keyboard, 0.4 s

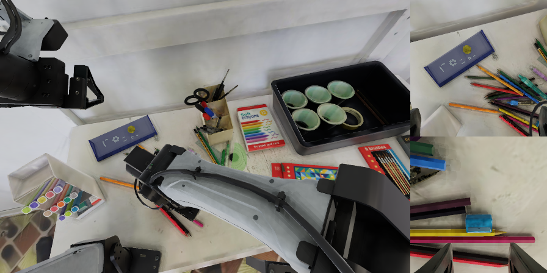R -72 514 99, 0 100 0, 86 0 -51, 47. L -258 246 239, 3 88 48, 100 0 -7, 98. Camera 567, -4 86 51, 100 4 0

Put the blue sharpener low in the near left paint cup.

R> f3 w1
